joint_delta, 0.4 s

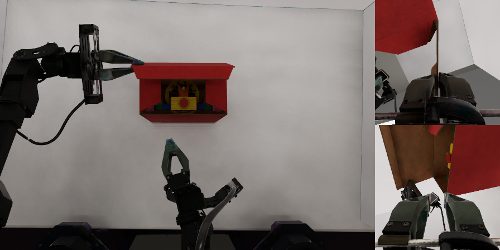R joints 70 -5 39 88 -52 30, 286 21 289, 91 24 -33, -33 -4 -94, 19. L joints 2 27 2 -89 91 -44, 452 86 318, -1 -100 0, 94 -1 33, 3. Camera 298 -4 854, 7 -1 -100, -1 -100 1

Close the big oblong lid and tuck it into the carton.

R501511505489500498501 L502472589505497740497
